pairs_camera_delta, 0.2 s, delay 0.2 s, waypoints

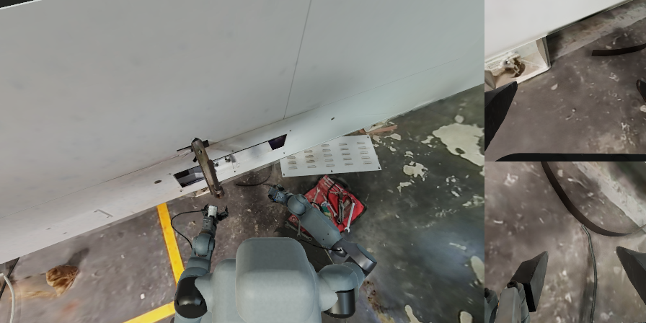R 175 177 1496, -33 -12 94, 41 -91 3, 65. L -137 240 1377, 12 -46 88, 99 11 -8, 101. Camera 1563, -1 -45 -89

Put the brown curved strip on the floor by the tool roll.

R: position x=-29 y=-19 z=+42 rotation rx=-1.3 ry=+2.8 rz=-17.3 grip=-15
